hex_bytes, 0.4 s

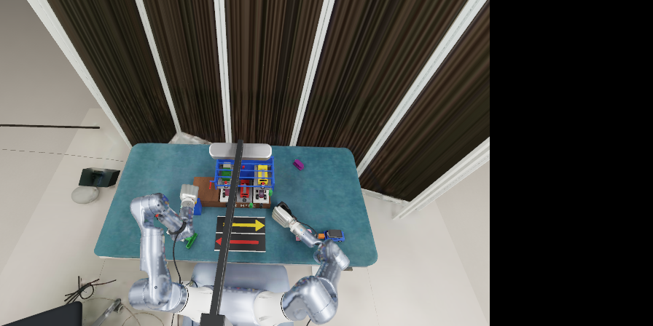R 208 1230 567, 26 70 66, -93 0 37, 11, tips -18 100 100, -38 112 129, -34 77 77, -48 82 64, -65 80 58. L -255 1163 563, 0 100 -1, 3 1 100, 12, tips -6 103 109, 12 111 144, 13 82 72, 32 78 72, 49 80 66. Camera 1273, 0 82 57, 100 0 0

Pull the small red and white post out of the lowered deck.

8207FD82280180480AFFF800800800800800800800800800800800800800800800800800800800800800FFF800800800800800800800800800800800800800800800
